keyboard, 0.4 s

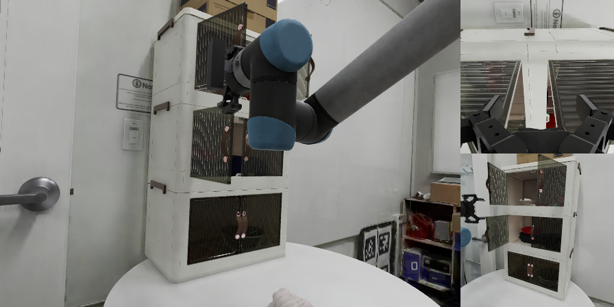R -27 -167 663, -37 0 93, 0 -100 0, 85. Camera 389, 0 0 100, 100 -5 0

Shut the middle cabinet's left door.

> d4 f1 w24 q1
